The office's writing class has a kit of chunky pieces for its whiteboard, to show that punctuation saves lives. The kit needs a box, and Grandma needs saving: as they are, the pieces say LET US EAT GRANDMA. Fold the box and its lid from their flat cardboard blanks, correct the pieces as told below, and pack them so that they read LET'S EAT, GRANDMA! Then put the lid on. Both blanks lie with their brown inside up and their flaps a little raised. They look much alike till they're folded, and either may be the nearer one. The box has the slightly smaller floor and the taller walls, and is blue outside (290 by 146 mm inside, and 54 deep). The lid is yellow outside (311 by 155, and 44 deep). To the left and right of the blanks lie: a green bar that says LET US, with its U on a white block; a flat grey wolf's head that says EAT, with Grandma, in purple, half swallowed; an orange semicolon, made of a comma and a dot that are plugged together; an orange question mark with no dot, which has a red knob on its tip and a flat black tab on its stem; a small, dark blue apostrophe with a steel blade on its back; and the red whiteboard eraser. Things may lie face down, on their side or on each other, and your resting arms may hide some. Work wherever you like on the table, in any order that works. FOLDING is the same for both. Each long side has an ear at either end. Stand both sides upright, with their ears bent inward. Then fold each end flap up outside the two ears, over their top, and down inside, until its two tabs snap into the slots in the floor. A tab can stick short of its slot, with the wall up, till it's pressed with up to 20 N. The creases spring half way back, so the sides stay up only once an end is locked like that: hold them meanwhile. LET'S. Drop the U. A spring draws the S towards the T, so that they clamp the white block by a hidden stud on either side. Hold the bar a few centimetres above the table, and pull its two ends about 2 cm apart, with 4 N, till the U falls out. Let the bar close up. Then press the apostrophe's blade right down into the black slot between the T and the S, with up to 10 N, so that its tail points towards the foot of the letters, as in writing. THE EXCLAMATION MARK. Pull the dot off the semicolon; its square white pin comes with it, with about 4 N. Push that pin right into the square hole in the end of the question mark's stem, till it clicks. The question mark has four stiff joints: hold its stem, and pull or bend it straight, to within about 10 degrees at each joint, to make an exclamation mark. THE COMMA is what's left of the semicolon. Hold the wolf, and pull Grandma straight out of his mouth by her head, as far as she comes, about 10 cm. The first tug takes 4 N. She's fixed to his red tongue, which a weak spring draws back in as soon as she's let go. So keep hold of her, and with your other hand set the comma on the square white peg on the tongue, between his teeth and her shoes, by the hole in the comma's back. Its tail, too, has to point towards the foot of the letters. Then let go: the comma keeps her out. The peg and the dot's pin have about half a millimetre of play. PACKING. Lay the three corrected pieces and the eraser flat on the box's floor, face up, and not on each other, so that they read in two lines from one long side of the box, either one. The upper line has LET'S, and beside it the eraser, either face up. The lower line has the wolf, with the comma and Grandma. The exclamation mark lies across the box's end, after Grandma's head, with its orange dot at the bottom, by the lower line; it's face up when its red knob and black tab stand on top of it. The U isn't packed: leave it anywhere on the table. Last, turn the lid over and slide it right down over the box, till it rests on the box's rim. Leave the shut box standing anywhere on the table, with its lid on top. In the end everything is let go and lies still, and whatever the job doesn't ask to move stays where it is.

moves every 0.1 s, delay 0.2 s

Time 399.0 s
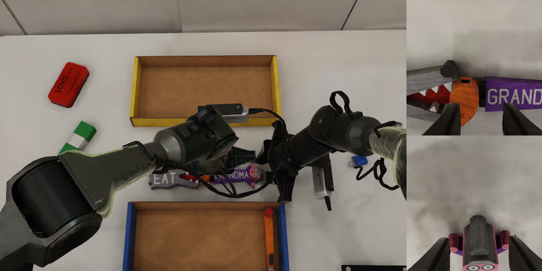C566 R530711318458591498498497400039 L505704318497600508600503504031

R512471501 L502483502
R510478501 L502483502
R509482501 L502483503
R508483501 L502483503
R508483502 L502486502
